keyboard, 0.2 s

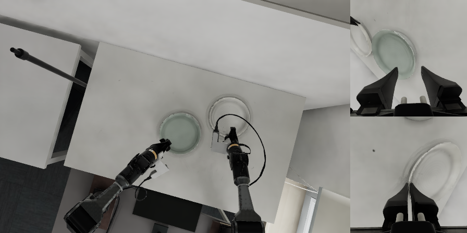R 246 1240 -41, 2 93 37, 5 -37 93, 2. L -52 1181 -73, 32 91 27, -76 41 -50, 54. Camera 1264, 0 100 4, 100 0 0

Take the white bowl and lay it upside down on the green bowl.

R> r7 x2 L> d6 r17 w6 i9 e5 l2
